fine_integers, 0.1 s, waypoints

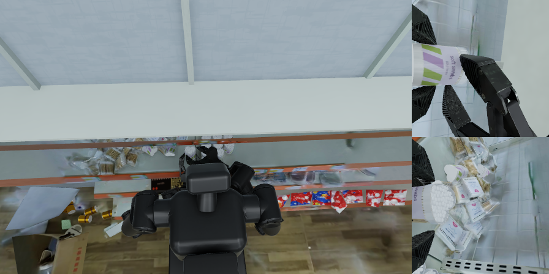R 383 65 143, 68 64 -36, 64 -76 -13, 73. L 388 69 115, 86 -13 50, -16 -99 1, 58. Camera -191 16 1289, 50 -3 -87, -5 -100 0
38275,6500,14331,-21501,-6846,-13933,7333,38773,6939,11513,15018,-991,25927,5785

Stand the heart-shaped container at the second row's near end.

38314,6644,14412,-21395,-6899,-13922,4170,38805,6950,11529,14980,-929,25917,4597
